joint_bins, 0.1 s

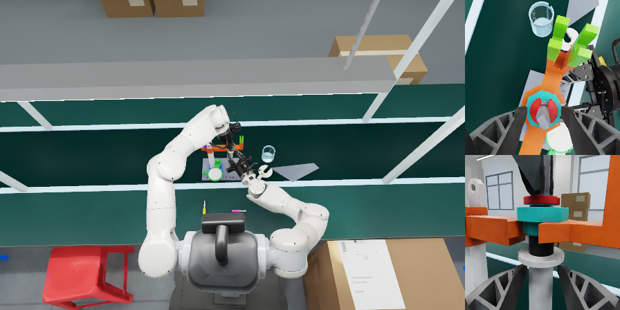R joints -50 -53 13 -84 49 -23 -23, 561 -24 196, 87 49 2, 49 -87 1, 34. L joints -19 -88 40 -48 -74 42 -54, 559 -22 283, 9 -24 -97, -96 -28 -1, 36. Camera -152 -30 1395, 50 0 -86, -2 -100 -1

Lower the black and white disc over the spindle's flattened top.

124 136 127 119 126 126 125 108 122 130 128 126 129 129 123 109
